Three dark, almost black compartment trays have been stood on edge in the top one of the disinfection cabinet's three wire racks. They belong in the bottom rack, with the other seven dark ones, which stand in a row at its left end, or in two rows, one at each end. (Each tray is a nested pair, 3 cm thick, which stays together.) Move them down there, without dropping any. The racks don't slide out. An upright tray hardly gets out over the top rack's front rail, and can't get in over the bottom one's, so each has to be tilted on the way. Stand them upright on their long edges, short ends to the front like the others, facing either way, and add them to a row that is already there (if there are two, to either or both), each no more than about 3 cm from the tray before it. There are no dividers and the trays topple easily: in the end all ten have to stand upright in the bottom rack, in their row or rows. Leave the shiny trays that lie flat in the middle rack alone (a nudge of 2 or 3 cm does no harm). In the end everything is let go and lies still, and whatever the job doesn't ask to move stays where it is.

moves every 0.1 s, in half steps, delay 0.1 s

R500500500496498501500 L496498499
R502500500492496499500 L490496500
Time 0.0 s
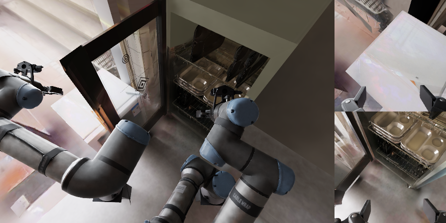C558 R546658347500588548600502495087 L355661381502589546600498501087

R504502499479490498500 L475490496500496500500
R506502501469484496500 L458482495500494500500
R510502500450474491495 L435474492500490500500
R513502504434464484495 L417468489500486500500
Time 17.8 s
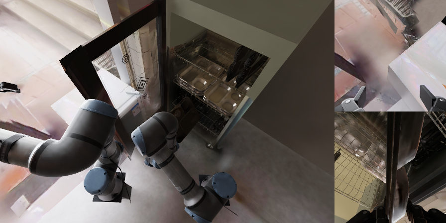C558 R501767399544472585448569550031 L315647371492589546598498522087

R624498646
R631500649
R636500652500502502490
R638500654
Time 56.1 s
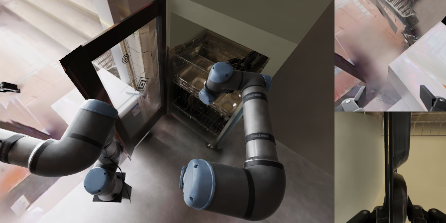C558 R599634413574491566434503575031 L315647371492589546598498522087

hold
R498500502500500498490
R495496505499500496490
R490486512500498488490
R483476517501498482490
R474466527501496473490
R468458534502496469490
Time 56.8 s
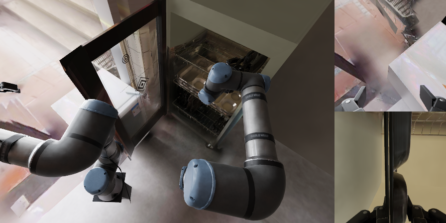C558 R598632414573488567434507574031 L315647371492589546598498522087

R457460542495494464490
R448464550490494459490
R437470558482492457490
R430476564475492454490
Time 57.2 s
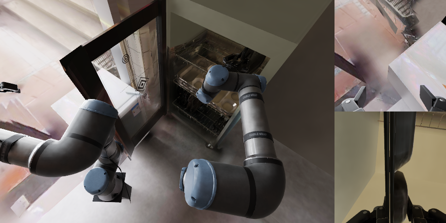C558 R593628420569478569434519572031 L315647371492589546598498522087

R425482567471490452490
R421484569469490451490
R419488570468490449490
R418490572466488449490
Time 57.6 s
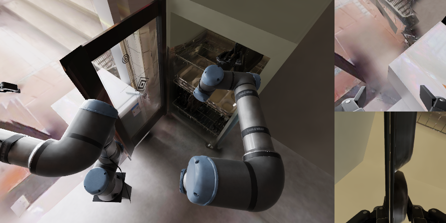C558 R584627428562475575437541566031 L315647371492589546598498522087

R421492567469488451490
R424494565471488454490
R440496550477490464490
R452496539482494471490
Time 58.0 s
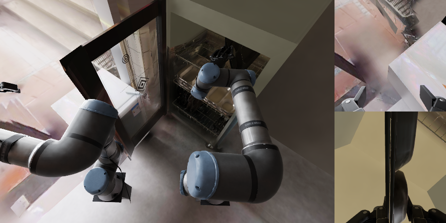C558 R575627436553474581444561556031 L315647371492589546598498522087

R470496524489496482490
R480494514494498489490
R489494506497498494490
R494492503
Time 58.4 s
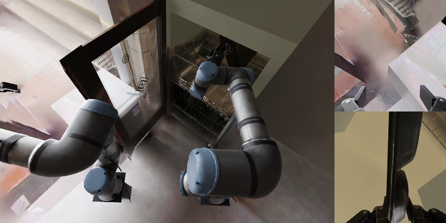C558 R572627439549474583448568552032 L315647371492589546598498522087

R496492501
R498492500
R498492500
R498492500
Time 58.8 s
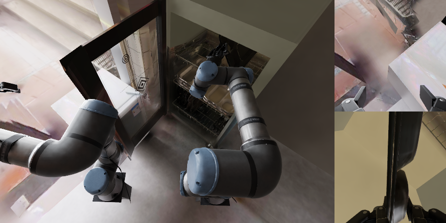C558 R571627439549475583448568551032 L315647371492589546598498522087

R500494500
R500494500
R500496500
R500496500
R500494498
R497492496
R493490493498500500490
R490486488496500503490
R469482465
R453482444496498503490
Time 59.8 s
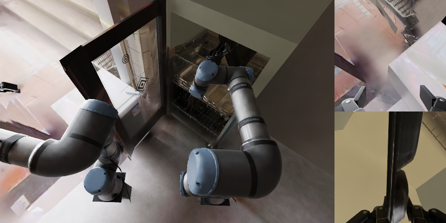C558 R570627438549476584447569550032 L315647371492589546598498522087

R422484407498496502490
R396488375498492502490
R375492350500492502490
R363494332500490500490
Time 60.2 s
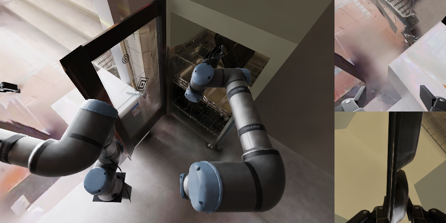C558 R560625427547477585446569549032 L315647371492589546598498522087

R356496323500490500490
R353498320500490500490
R351498318500488500490
R351498318500488500490
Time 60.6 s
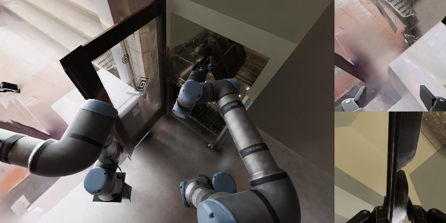C558 R542625406544477587444569546032 L315647371492589546598498522087

R351498318500488500490
R351498320500488500490
R356510327500490502490
R361522332500490502490
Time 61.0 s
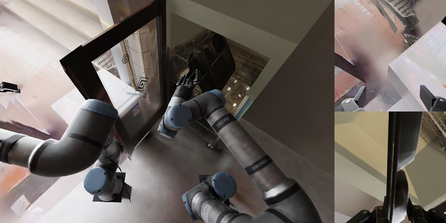C558 R524625385539477589442569543032 L315647371492589546598498522087

R386566356500490502490
R407606379500490502490
R435654412500492500490
R454690439
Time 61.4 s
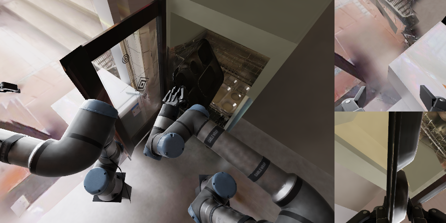C558 R510633369536477590440568541032 L315647371492589546598498522087

R471718465
R483734483498502500490
R491744494
R496748499498506500490
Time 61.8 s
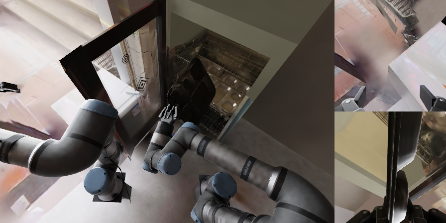C558 R506660365535477591440569541031 L315647371492589546598498522087

R498750502500508498490
R500752502500508498490
R501750504500508498490
R501750504500508500490
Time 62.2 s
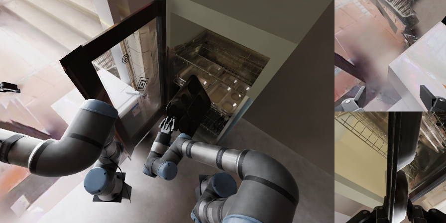C558 R505690366538477590441569542031 L315647371492589546598498522087

R503742506500508500490
R506738509500508500490
R508730513500508500490
R511726516500508500490
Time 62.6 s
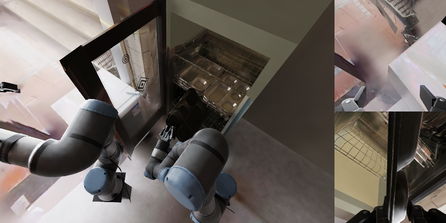C558 R505719367541477588443569544031 L315647371492589546598498522087

R510720519500510500490
R510718521500510500490
R510708519500510500490
R510700519500510500490
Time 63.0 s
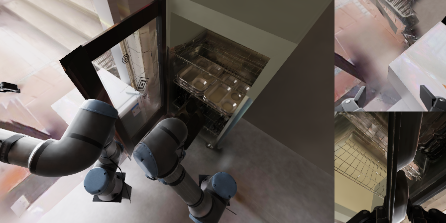C558 R506745370544477587445569546031 L315647371492589546598498522087

R509662515500508500490
R508628511
R505584507
R505550503
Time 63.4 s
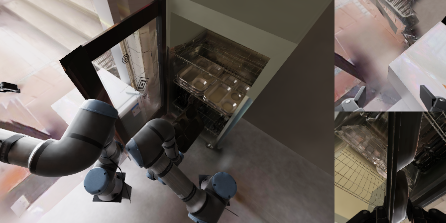C558 R507764372547477585446569548031 L315647371492589546598498522087

R502526502
R500512502
R500506502
hold
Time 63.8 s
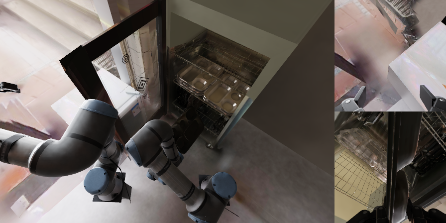C558 R507767372547477585446569548031 L315647371492589546598498522087

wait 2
R506500509
R513500516
R532498543500502500490
R549496568500504500490
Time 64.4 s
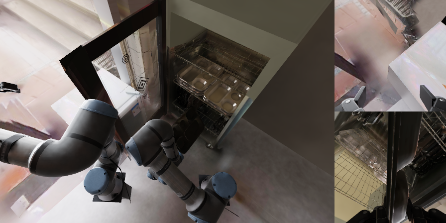C558 R508768374547477585447569548031 L315647371492589546598498522087

R570496595
R586496614500506500490
R603498629
R613498640
